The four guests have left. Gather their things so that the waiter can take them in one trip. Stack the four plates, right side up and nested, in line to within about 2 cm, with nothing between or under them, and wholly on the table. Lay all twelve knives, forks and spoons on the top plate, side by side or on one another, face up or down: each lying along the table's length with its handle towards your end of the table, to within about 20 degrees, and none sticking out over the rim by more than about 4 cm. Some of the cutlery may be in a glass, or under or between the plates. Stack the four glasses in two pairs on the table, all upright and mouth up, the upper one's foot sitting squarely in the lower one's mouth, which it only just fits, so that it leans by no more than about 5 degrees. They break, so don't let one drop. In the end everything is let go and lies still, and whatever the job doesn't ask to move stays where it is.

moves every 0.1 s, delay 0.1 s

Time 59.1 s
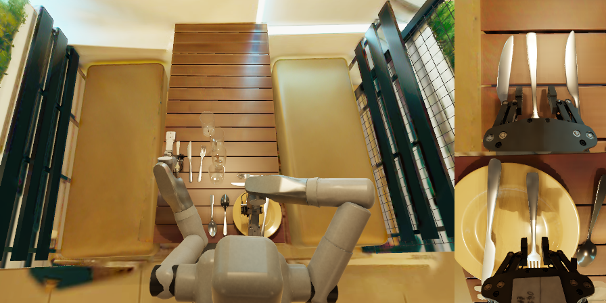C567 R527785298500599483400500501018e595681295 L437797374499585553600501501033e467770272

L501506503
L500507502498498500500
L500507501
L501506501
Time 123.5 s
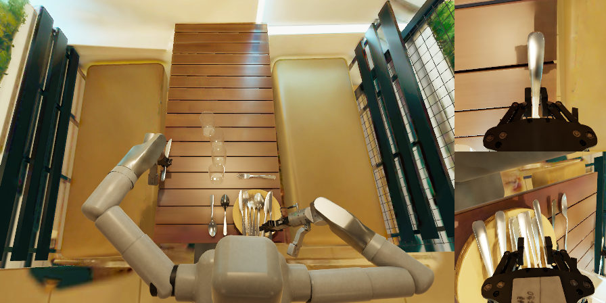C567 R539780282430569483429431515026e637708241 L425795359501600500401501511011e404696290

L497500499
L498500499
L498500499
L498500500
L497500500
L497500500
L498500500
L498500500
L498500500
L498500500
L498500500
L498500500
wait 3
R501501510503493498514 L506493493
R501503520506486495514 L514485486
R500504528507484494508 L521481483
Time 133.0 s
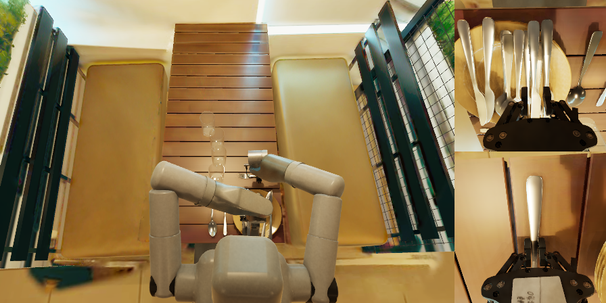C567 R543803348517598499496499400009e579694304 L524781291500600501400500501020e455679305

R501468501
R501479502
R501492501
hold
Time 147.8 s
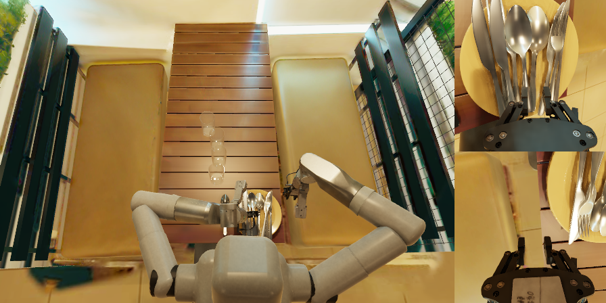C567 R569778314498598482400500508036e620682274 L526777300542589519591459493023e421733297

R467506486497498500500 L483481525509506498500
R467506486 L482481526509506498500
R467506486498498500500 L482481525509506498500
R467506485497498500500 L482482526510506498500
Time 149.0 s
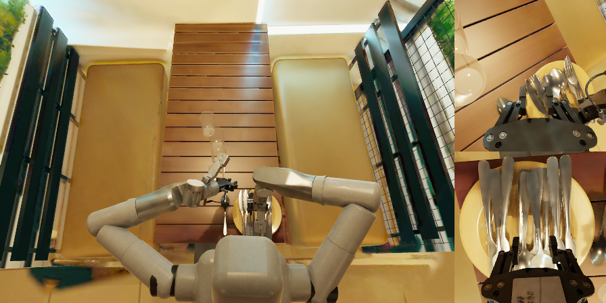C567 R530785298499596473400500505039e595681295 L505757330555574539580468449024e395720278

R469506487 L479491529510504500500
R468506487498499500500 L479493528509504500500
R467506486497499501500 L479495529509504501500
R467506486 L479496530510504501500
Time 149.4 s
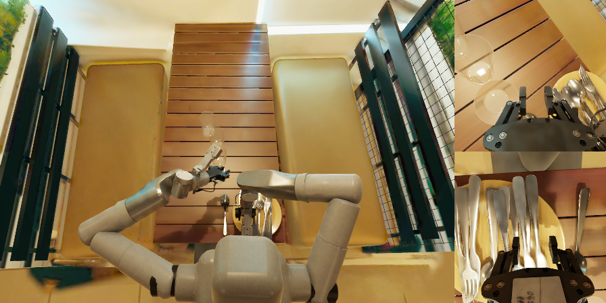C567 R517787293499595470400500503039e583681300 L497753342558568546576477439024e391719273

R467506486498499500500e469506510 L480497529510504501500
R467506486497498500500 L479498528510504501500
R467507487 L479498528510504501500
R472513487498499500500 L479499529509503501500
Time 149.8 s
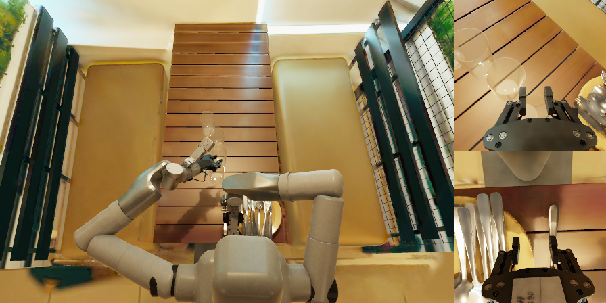C567 R504789288500595468400500502039e573685303 L489751354560561552571489430024e389718269

R478518487497498501500 L480500529509503501500
R488512491e493520506 L480500528508503501500
R496505496e502515504 L479500528506502501500
R497500498 L480499530503501501500
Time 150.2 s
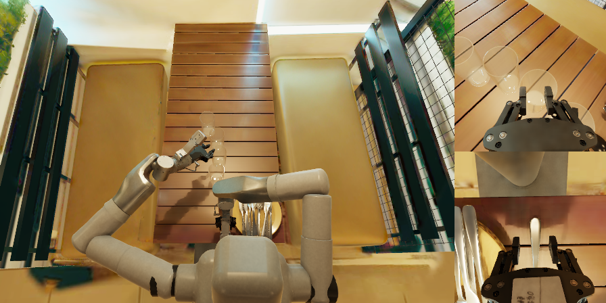C567 R499794285500594466400500500039e567690305 L481750366562555556568499426024e389718269

L483499530
L485499531
L486500532
L488500533
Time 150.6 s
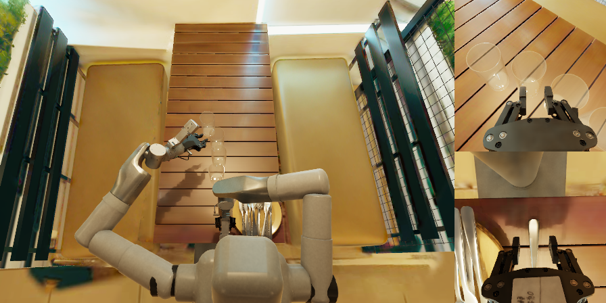C567 R499794285499594466400500501039e568691305 L474750379562555556567500426024e392718274

Re503507501 L490500533
Re504507501 L493501533
L495503534
L498504534
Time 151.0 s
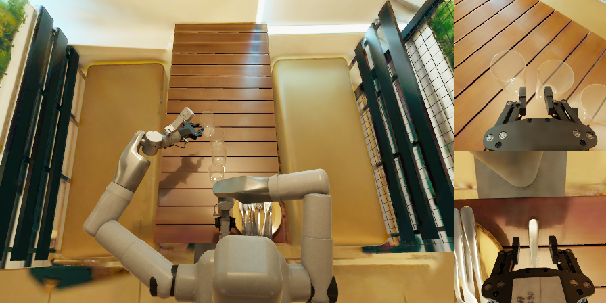C567 R499794285499594465400500501039e568693306 L470751392562555556567500426024e398718283

L500504534
L503505534
L504506533
L503504519
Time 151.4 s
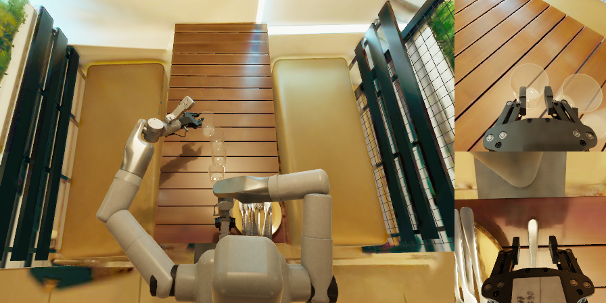C567 R499794285499594465400500501039e568693306 L471753406562555556567500426024e407718292

L502503516
L502504519
L503504519
L502503513
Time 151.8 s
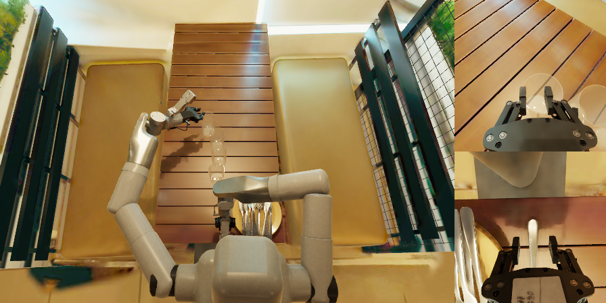C567 R499794285499594465400500501039e569693306 L472755413562555556567499426024e414717298

L501504509
L502506507
L502506506
L502505505
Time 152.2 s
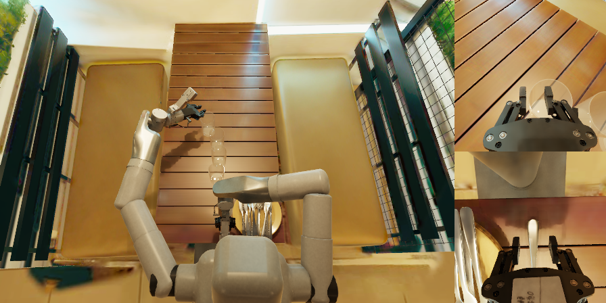C567 R499794285499594465400500501039e569693306 L472757417562555556568499426024e419717301

L501505505
L501505505
L501504505
L501503503
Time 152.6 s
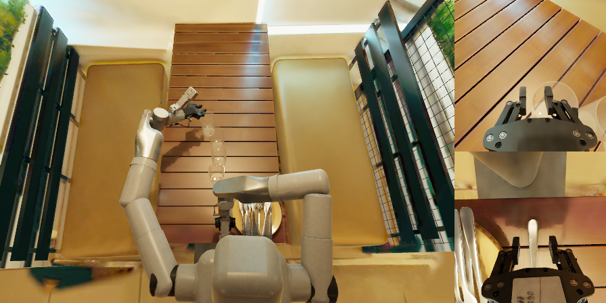C567 R499794285499594465400500501039e569693306 L473759419562555556568499426024e422717303

hold
hold
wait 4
R500503500
R501506499
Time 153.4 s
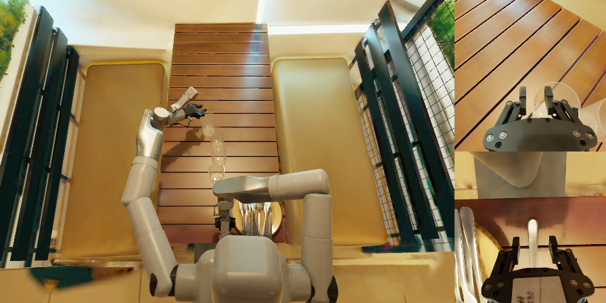C567 R499794285499594465400500501039e568693306 L473759419562555556567500426024e423717303

R501508499
R501508498
R500508498
R500508498
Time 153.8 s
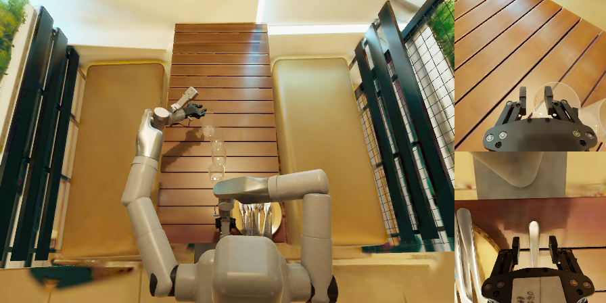C567 R499797284499594465400499501039e568695306 L473759419562555556567500426024e423717303

R500506499
R500506499e502510501
R500507499e502512502
R499507498
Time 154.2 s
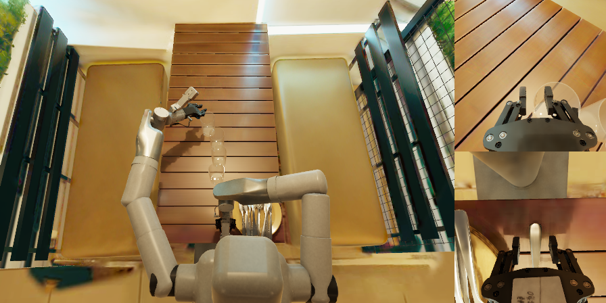C567 R499799284500594466400500500039e568697306 L473759419562555556567500426024e423717303

R500507499
R500508499
R500508498
R500505499
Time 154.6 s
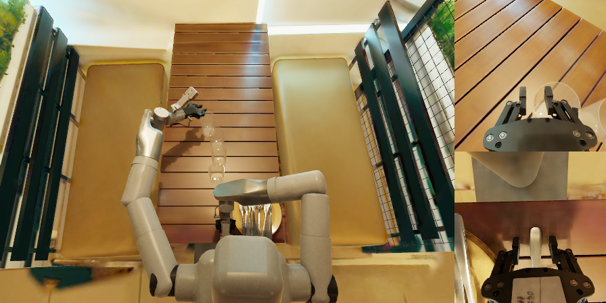C567 R499802284499594465400499501039e569700307 L473759419562555556567500426024e423717303

R500503499e502508501
R499503500e502509501
R499503499
R499502501
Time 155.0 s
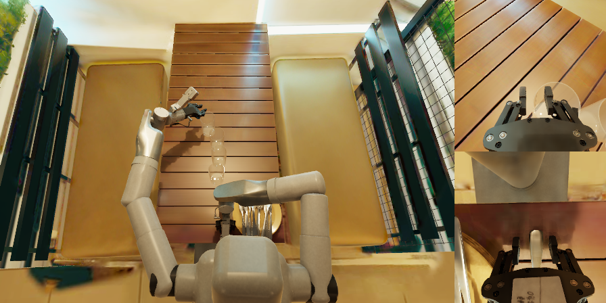C567 R499803283499594465400500500039e569702307 L473759419562555556567500426024e423717303

R500502501
R500503500
R500503500
R500503500
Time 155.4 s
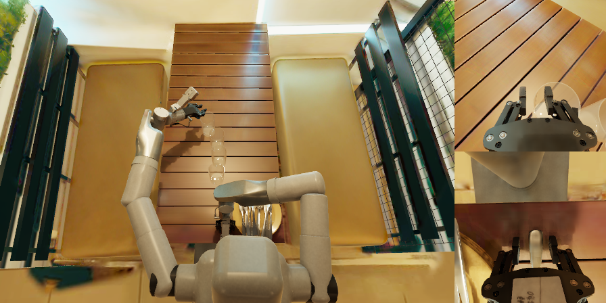C567 R499804283499594465400500501039e569703307 L473759419562555556567500426024e423717303

R500503500
R500504500
R500504500e501507500
R500500500
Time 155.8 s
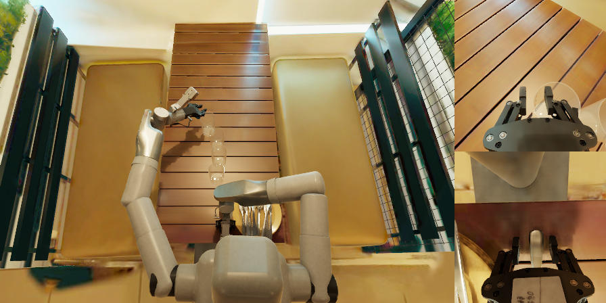C567 R499804284499594466400499500039e569703307 L473759419562555556567500426024e423717303

hold
hold
hold
R500501500500500500486
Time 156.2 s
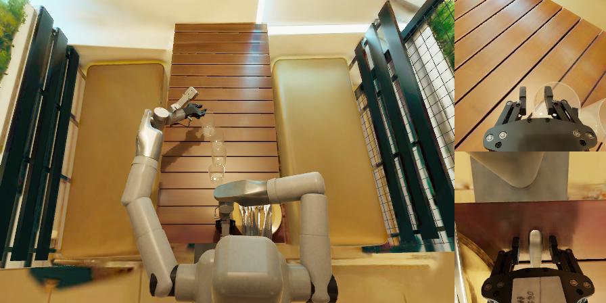C567 R499804284499594465400499501039e569704307 L473759419562555556567500426024e423717303

R500501500500500500486
R500501500500499500482
R500502500500499500489
R500502499500500500478
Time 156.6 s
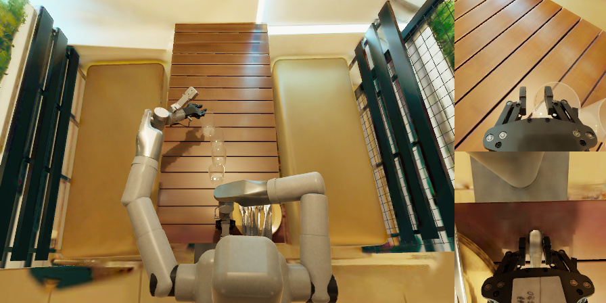C567 R499805284499594466400499500018e569704307 L473759419562555556567500426024e423717303

R500502499500500500483
R500492499500500500485
R500482499500500500485
R499472501500500500485
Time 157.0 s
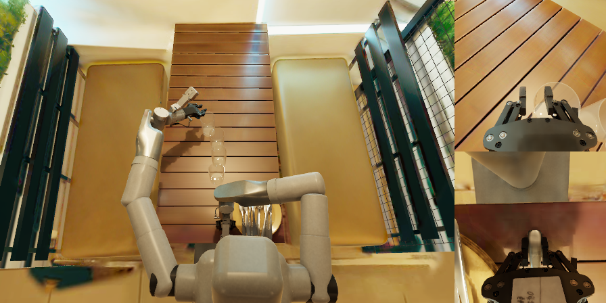C567 R499802283500594465400500501016e570703307 L473759419562555556567500426024e423717303

R499469502
R498481502
R499493501
hold
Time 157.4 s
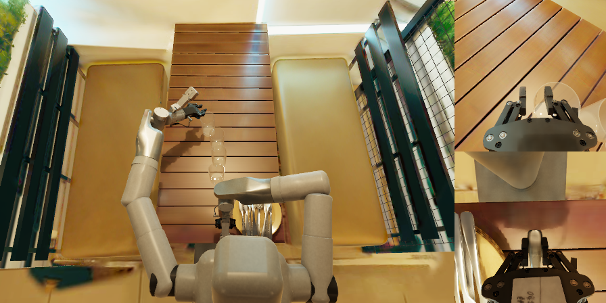C567 R499794283500594465400500501016e572698306 L473759419562555556567500426024e423717303

hold
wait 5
R510495500
R520491499
R528491499501501500490
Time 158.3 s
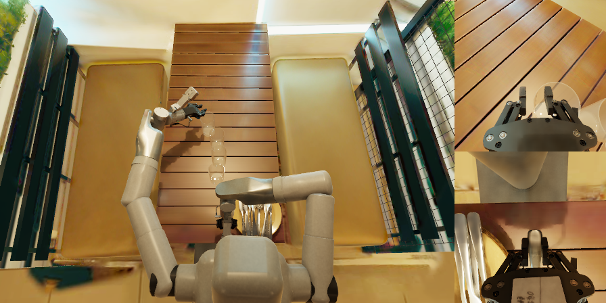C567 R503792283499594465400500501016e575696305 L473759419562555556567500426024e423717303

R531493499e525478491
R532494499e524476489
R533494500501501500490
R533494500
